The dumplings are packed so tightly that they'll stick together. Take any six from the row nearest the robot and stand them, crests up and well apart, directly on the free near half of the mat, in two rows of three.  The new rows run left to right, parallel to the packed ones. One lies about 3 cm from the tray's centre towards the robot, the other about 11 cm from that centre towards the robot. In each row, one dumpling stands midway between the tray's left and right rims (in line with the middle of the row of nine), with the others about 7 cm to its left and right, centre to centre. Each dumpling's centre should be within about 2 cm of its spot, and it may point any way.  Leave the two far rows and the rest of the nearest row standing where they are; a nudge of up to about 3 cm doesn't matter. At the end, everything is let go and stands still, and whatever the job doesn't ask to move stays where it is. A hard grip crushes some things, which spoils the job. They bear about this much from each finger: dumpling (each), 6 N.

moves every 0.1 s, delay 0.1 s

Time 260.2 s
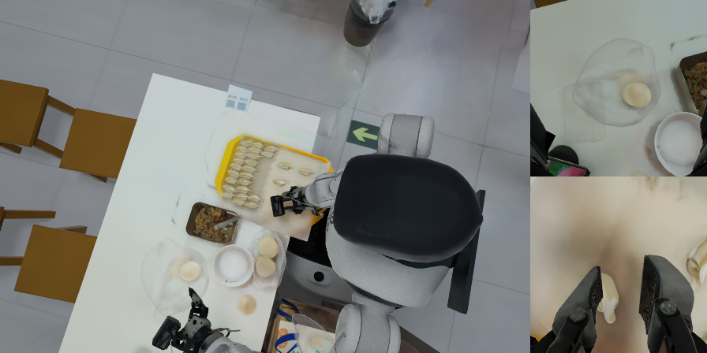C581 R515826279451587495489500599030e616783317 L437755202430556544552498585120e540765148

R471501507500518501500
R471502507500518501500e481506466
R472502507500517500500e479504467
R473502507499518500500
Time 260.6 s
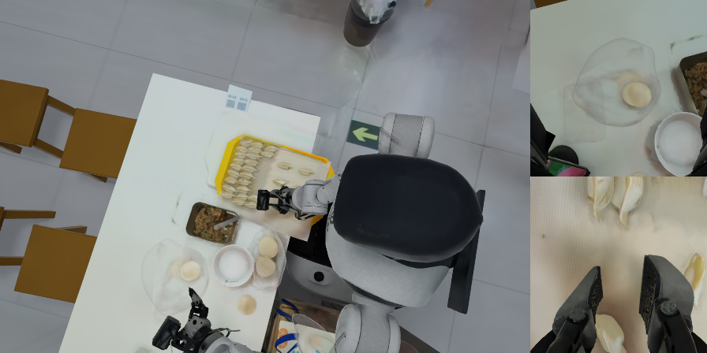C581 R506827282451587506511500599030e609786306 L437755202430556544552498585120e540765148

R483501504500511500500e481504491 Le500500500
R486501503500508500500
R483501505500509501500
R484501504500509501500
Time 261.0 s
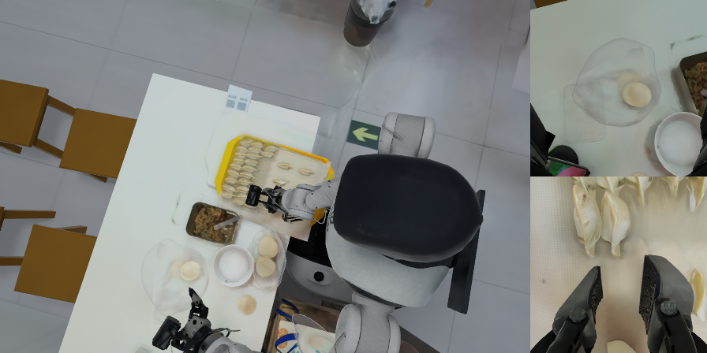C581 R498828284453587515530500595030e601787300 L437755202430556544552498585120e540765148

R488500504500507500500e489499486
R493500502500504500500
R497499501
hold
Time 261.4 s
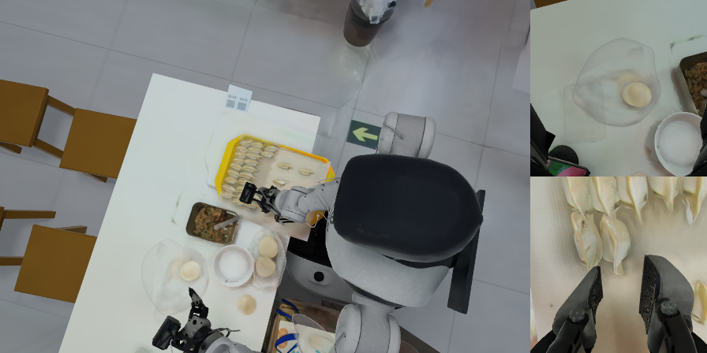C581 R495828285454587518536500593030e598787296 L437755202430556544552498585120e540765148

hold
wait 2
R495508501500499500500
R491516501
R491519503e496499495
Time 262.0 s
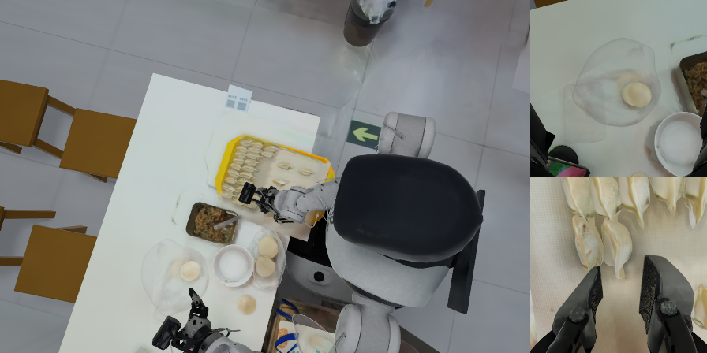C581 R493831285453587517535501594030e597787296 L437755202430556544552498585120e540765148

R492518504e497499494
R496514501
R497511501
R497505501500499500489
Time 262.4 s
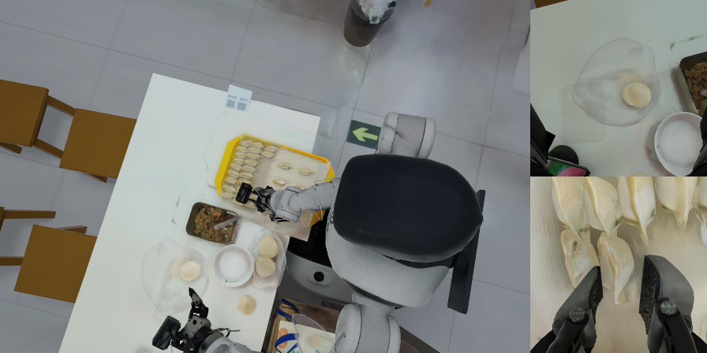C581 R491837286453587517535500594030e596787295 L437755202430556544552498585120e540765148

R499502501500499500489
R500501500500500500492
R499500500
R503495499
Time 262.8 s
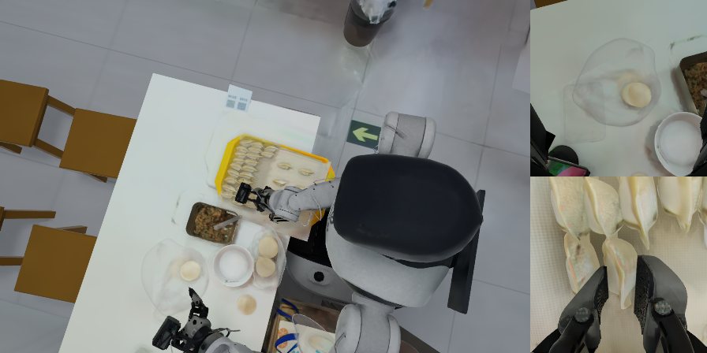C581 R491837286453587517535500594020e596787295 L437755202430556544552498585120e540765148

R506490498
R505492497e503501505 Le500500500
R507485496
R505487498e502501505 Le500500500
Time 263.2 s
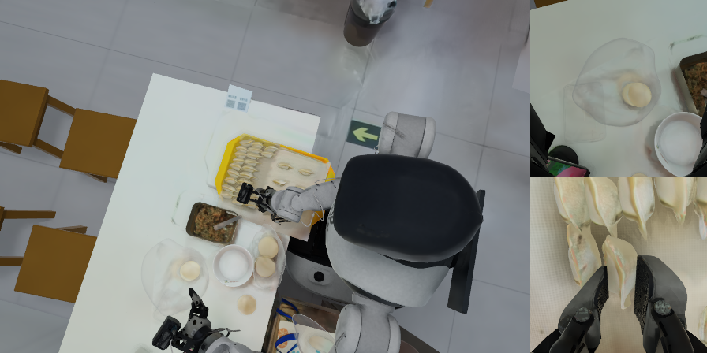C581 R493833286454587518535500594020e597787295 L437755202430556544552498585120e540765148

R506479496
R506487497
R501492497
R501500498
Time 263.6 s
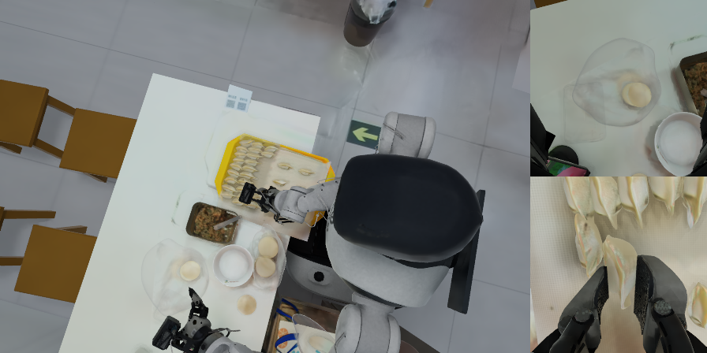C581 R495828285453587517535500594020e598787297 L437755202430556544552498585120e540765148

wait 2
R506499498500496500500
R511499498500492500500
R519501499500486500500
R524502498500482500500
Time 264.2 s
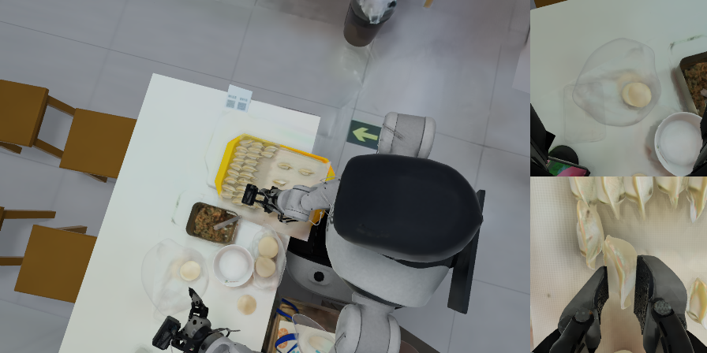C581 R498828284452587512524500597020e603786300 L437755202430556544552498585120e540765148

R526507499501485500500e531494515
R525510499500489500500e530492509
R520515499499495499500
R513517502
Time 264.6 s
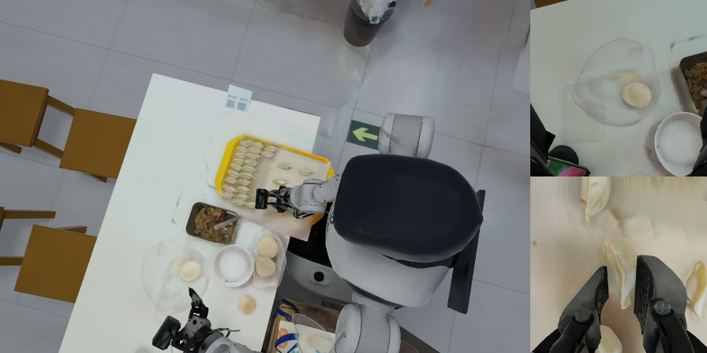C581 R507831283450587503507500600020e612785305 L437755202430556544552498585120e540765148

R507515501
R505512501
R501507501
R501506501
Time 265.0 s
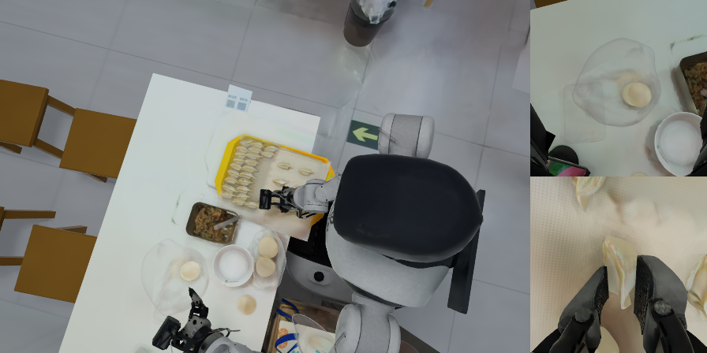C581 R509836283450587503507500600020e614784306 L437755202430556544552498585120e540765148

R501504501500500500514
R501502501500500500514
R501501501501500499509
hold
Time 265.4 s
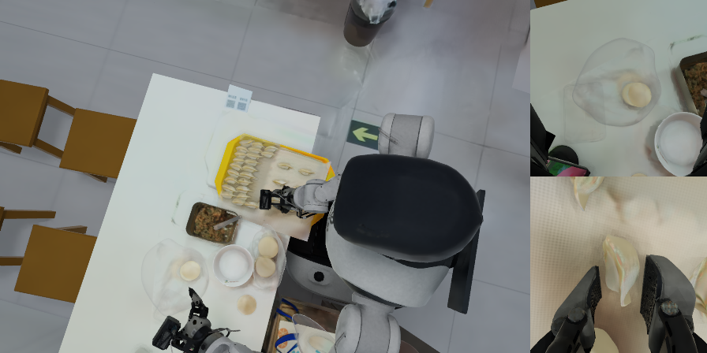C581 R509836283450587504507500600033e614784307 L437755202430556544552498585120e540765148

hold
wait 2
R499492500
R499483501
R494469506500502503500
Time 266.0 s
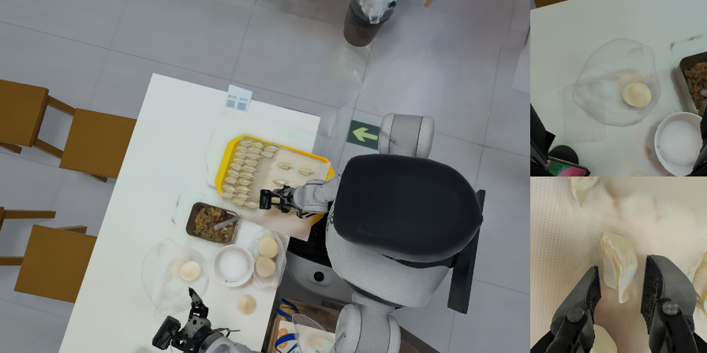C581 R509834283451587504507499600033e614784306 L437755202430556544552498585120e540765148

R491462511500504504500
R486462520500506506540
R482465526500507507540e495501490
R480471534501508507540e494501489
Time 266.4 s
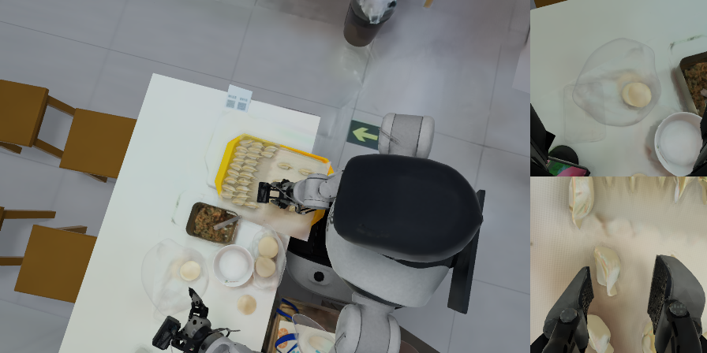C581 R504820290445583508514500599065e612785305 L437755202430556544552498585120e540765148

R479476535501509506540
R482484531501507505540
R485488524501505504529
R493495513501502502513e497500494
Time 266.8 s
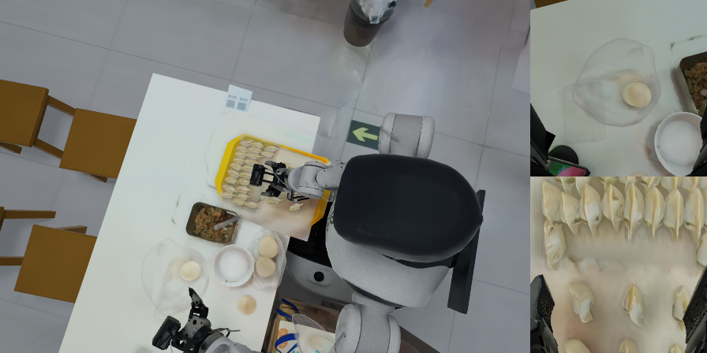C581 R497813302441579514524500597116e609786303 L437755202430556544552498585120e540765148

R497498505e500499493
hold
hold
hold
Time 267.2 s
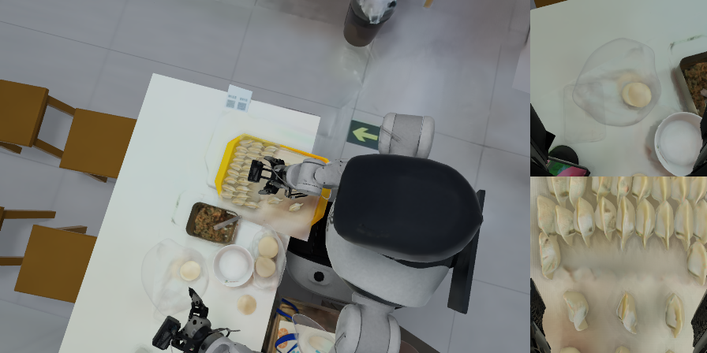C581 R496812303440579515524500597119e609786302 L437755202430556544552498585120e540765148

hold
hold
hold
hold
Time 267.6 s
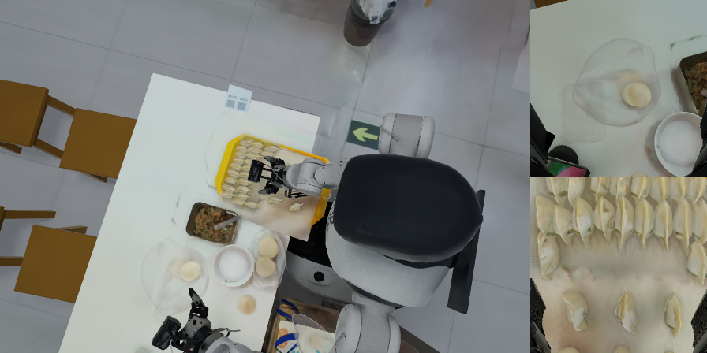C581 R497812303440579515524500597119e609786302 L437755202430556544552498585120e540765148

hold
hold
hold
hold
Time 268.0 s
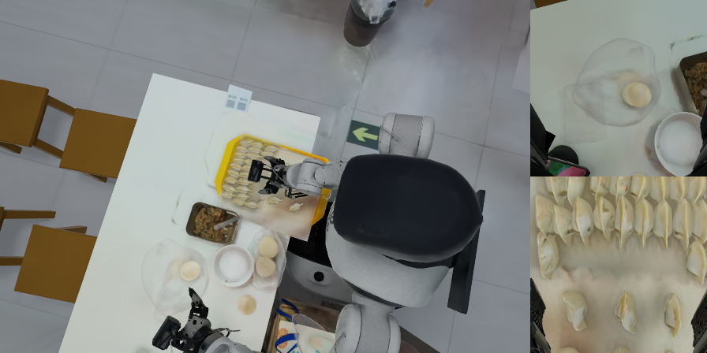C581 R497813303440579515524500597119e609786302 L437755202430556544552498585120e540765148

hold
hold
hold
hold
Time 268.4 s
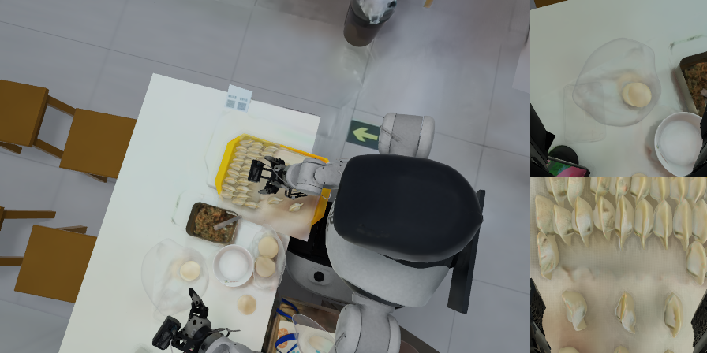C581 R497813303440579515524500597119e609786302 L437755202430556544552498585120e540765148

done
